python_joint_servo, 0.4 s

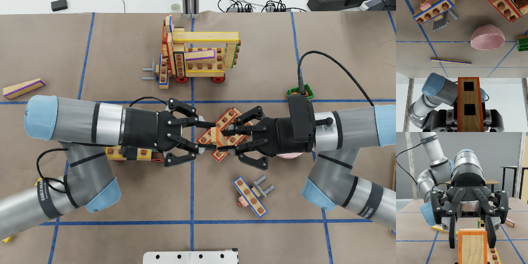R joints 34 -71 95 8 119 17, 359 -79 281, 1 96 -29, 100 -2 -1, 31. L joints -31 -125 -91 -175 -116 -194, 360 -49 309, -1 -95 -31, 100 -2 0, 45. Camera 186 -21 805, 35 -1 -94, -2 -100 0
right.servo_j([0.596, -1.232, 1.652, 0.133, 2.072, 0.302])
right.gripper.move(0.031)
left.servo_j([-0.540, -2.179, -1.595, -3.058, -2.033, -3.382])
left.gripper.move(0.045)

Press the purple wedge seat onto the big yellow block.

right.gripper.move(0.000)
left.servo_j([-0.591, -2.089, -1.672, -3.055, -2.075, -3.333])
